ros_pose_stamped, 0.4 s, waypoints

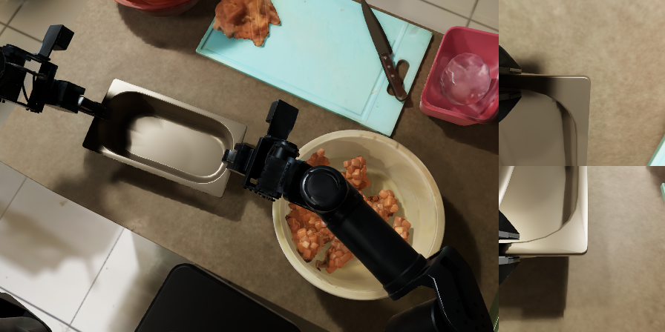R 408 170 61, 7 51 -86, 17 -85 -49, 18. L 361 481 61, 23 -47 -85, 11 -86 50, 18. Camera 224 25 902, 22 12 -97, 49 -87 0
right_pose: {position: {x: 0.4081, y: 0.1695, z: 0.0607}, orientation: {x: -0.961, y: -0.073, z: -0.059, w: 0.262}}
right_gripper: {position: 0.0179}
left_pose: {position: {x: 0.3610, y: 0.4811, z: 0.0614}, orientation: {x: 0.959, y: 0.085, z: 0.100, w: 0.253}}
left_gripper: {position: 0.0181}

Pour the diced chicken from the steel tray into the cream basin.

right_pose: {position: {x: 0.4072, y: 0.1708, z: 0.0610}, orientation: {x: -0.960, y: -0.074, z: -0.058, w: 0.264}}
right_gripper: {position: 0.0346}
left_pose: {position: {x: 0.3624, y: 0.4807, z: 0.0624}, orientation: {x: 0.958, y: 0.089, z: 0.100, w: 0.253}}
left_gripper: {position: 0.0353}
